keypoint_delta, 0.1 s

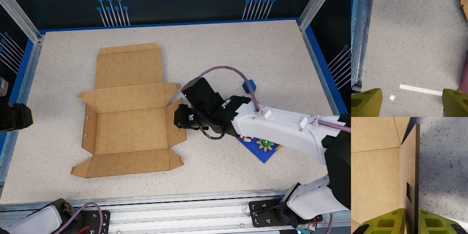R 7 632 287, -49 82 30, 87 49 9, 9. L -422 504 224, -8 94 33, 97 0 23, 57. Camera 696, -1 91 42, 100 1 0

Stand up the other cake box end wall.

R492490487566534505563517503 L500500500505500501496500499
